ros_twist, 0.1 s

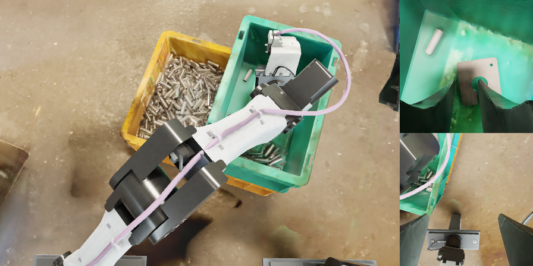R 275 -273 511, 46 2 -89, 2 -100 -1, 87. L 403 -136 199, 70 1 -72, 0 -100 -1, 29. Camera 104 8 907, 27 1 -96, 2 -100 -1

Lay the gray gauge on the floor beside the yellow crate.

right_twist: {linear: {x: 0.000, y: 0.000, z: 0.000}, angular: {x: 0.00, y: 0.00, z: 0.00}}
right_gripper: {position: 0.087}
left_twist: {linear: {x: 0.002, y: 0.006, z: -0.022}, angular: {x: 0.04, y: 0.03, z: 0.01}}
left_gripper: {position: 0.000}
